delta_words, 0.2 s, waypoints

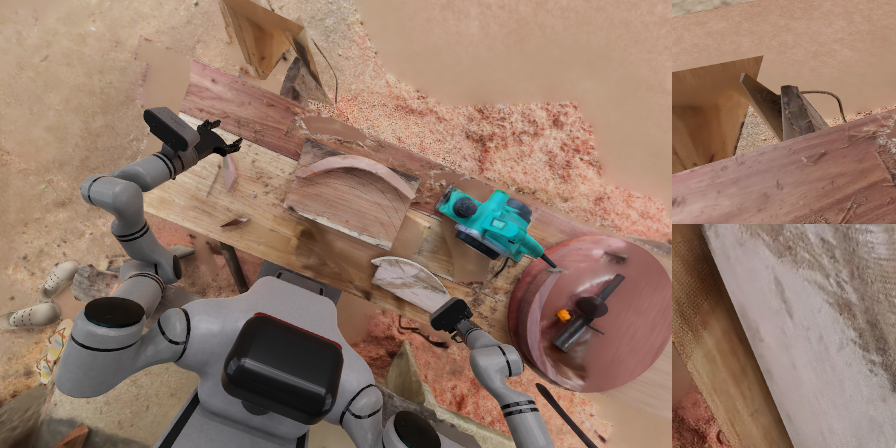R 355 875 -369, 11 99 -12, 74 0 67, 64. L -277 782 149, 36 81 47, 77 3 -64, 64. Camera 908, 0 99 -10, 100 0 0

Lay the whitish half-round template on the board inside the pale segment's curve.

R left 2 down 12 ccw 1 tipleft 1 open 1
